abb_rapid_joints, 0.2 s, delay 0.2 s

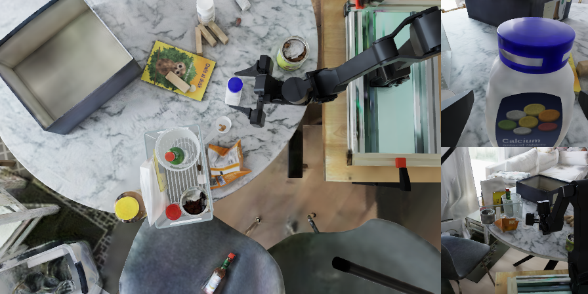R joints 18 104 34 48 25 10, 433 67 77, 93 -13 -34, -14 -99 0, 86. Camera 471 292 944, 0 -8 -100, -100 -2 0
MoveAbsJ [18.3,104.4,33.8,48.5,24.7,9.7], vmax, fine, tool0;
g_MoveTo 86.0;

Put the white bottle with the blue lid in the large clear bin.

MoveAbsJ [9.6,88.4,37.4,24.1,3.6,0.4], vmax, fine, tool0;
